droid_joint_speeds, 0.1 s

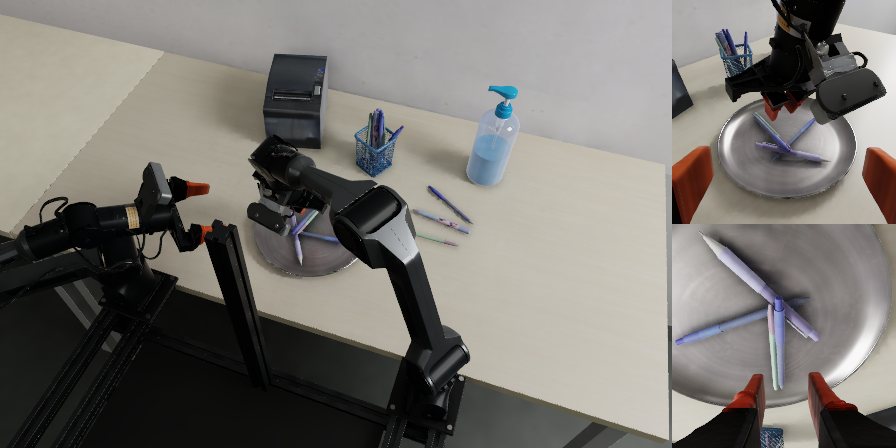R joints 53 121 -95 -17 64 -98, 257 63 106, 30 0 -95, 18 98 6, 30. L joints -46 6 -5 2 22 -2, 128 176 192, 68 -66 -31, -70 -71 -3, 98. Camera -398 -278 1019, 56 21 -80, 36 -93 0

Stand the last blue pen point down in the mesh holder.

[0.00, -0.02, 0.02, 0.02, -0.03, 0.00, 0.70, 0.02, -0.01, 0.00, -0.04, 0.02, 0.04, 0.00]
